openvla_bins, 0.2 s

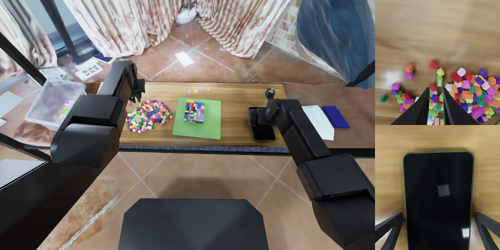R 312 -10 695, 0 26 97, 100 2 -1, 99. L -218 -107 720, -1 50 87, 99 -9 7, 18. Base. Camera 612, 0 -50 -87

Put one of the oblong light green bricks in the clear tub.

128 128 128 128 128 128 253 132 129 129 127 129 128 48 128 128 128
